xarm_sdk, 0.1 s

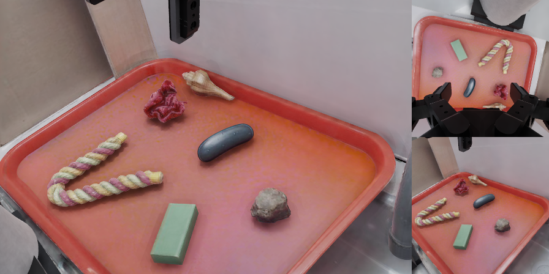R 226 -64 213, -13 20 -97, -20 95 23, 85. Camera 72 -393 362, 38 68 -62, 76 -61 -21
arm.set_servo_cartesian([226.5, -63.9, 212.9, 166.9, -5.1, -166.9])
arm.set_gripper_position(849)

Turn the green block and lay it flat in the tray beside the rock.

arm.set_servo_cartesian([196.7, -88.1, 124.0, 169.0, -16.0, -198.1])
